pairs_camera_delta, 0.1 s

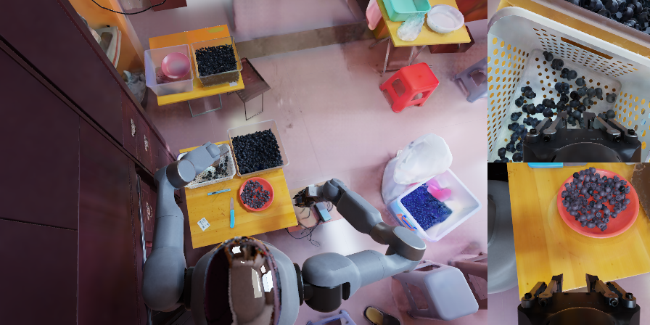R 273 212 1361, -42 31 85, 0 -94 34, 33. L -153 42 1490, 3 31 95, 58 77 -26, 25. Camera 1459, -1 -35 -94

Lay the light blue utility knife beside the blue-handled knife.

R: position x=+0 y=+0 z=+0 rotation rx=+0.0 ry=+0.0 rz=+0.0 grip=+1 | L: position x=+0 y=-2 z=-11 rotation rx=+0.4 ry=-0.2 rz=+1.0 grip=-1
